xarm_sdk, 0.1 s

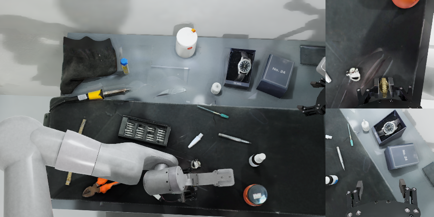R 460 -391 202, 29 50 -82, 86 -50 0, 71. L 230 -95 28, 6 -33 -94, -99 -16 0, 19. Camera 142 -10 1208, 26 1 -97, 4 -100 0
right.set_servo_cartesian([459.8, -390.6, 202.2, 179.7, -35.2, 60.0])
right.set_gripper_position(850)
left.set_servo_cartesian([230.0, -94.7, 28.2, -180.0, -19.8, -80.7])
left.set_gripper_position(230)

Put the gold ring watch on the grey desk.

right.set_servo_cartesian([460.0, -390.7, 202.3, 179.8, -35.2, 60.0])
left.set_servo_cartesian([231.8, -94.6, 51.1, -180.0, -19.7, -80.5])
left.set_gripper_position(150)
